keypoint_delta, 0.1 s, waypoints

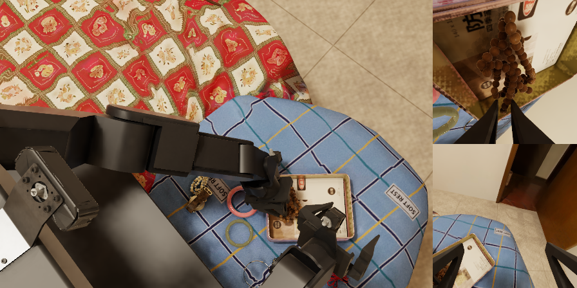R 248 981 176, 70 38 60, 71 -29 -65, 100. L 150 1226 247, 41 82 -41, 88 -47 -6, 15. Camera 1285, 0 95 32, 100 0 0

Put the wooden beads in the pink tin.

R500500500503499497497501503 L500500501495503500505498499
